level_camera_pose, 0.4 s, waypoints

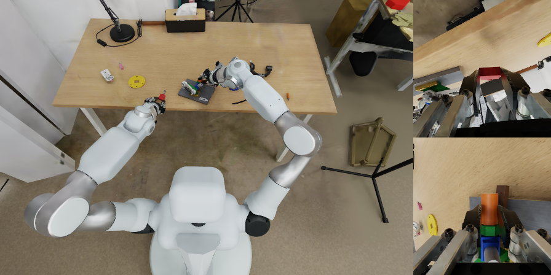R -24 831 776, -52 69 50, 66 70 -27, 20. L -207 823 648, 8 57 82, -92 -27 28, 25. Camera 877, 1 88 48, 100 -1 0
R494708444448569550566570473020 L448706412508557582408473528025

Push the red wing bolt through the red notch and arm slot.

R494708444448569550566570473008 L464704412510556582413464535014
